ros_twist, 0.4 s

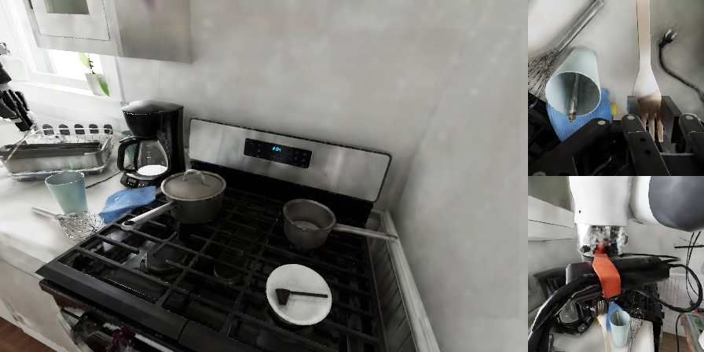R 397 277 263, 19 -16 -97, 66 75 1, 24. Camera 123 -601 480, 83 34 -44, 42 -90 11

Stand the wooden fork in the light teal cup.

twist: {linear: {x: 0.022, y: -0.172, z: 0.050}, angular: {x: -0.58, y: -0.61, z: -0.05}}
gripper: {position: 0.000}
